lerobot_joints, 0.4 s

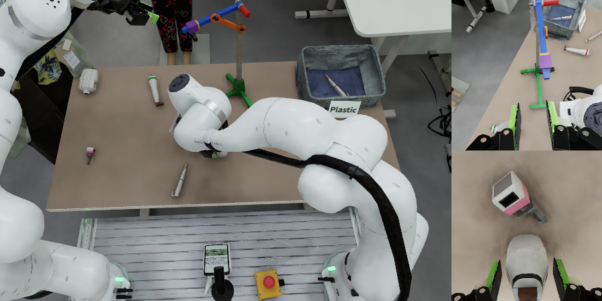R joints 52 26 -2 -99 -6 110 -17, 413 14 24, -8 -25 -96, 95 -32 0, 65. L joints -10 -12 1 -98 -36 114 60, 563 162 481, 33 -64 -70, -88 -47 1, 34. Camera -140 -8 1093, 45 -1 -89, -4 -100 -1
{"right_j1.pos": 52.2, "right_j2.pos": 25.8, "right_j3.pos": -1.8, "right_j4.pos": -98.7, "right_j5.pos": -6.2, "right_j6.pos": 110.1, "right_j7.pos": -17.2, "right_grip.pos": 74, "left_j1.pos": -10.4, "left_j2.pos": -11.6, "left_j3.pos": 0.9, "left_j4.pos": -97.8, "left_j5.pos": -36.2, "left_j6.pos": 114.3, "left_j7.pos": 59.7, "left_grip.pos": 39}

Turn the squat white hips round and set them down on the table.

{"right_j1.pos": 52.1, "right_j2.pos": 25.8, "right_j3.pos": -1.9, "right_j4.pos": -98.9, "right_j5.pos": -6.2, "right_j6.pos": 110.4, "right_j7.pos": -17.3, "right_grip.pos": 29, "left_j1.pos": -10.4, "left_j2.pos": -11.6, "left_j3.pos": 0.9, "left_j4.pos": -97.8, "left_j5.pos": -36.2, "left_j6.pos": 114.2, "left_j7.pos": 59.7, "left_grip.pos": 39}
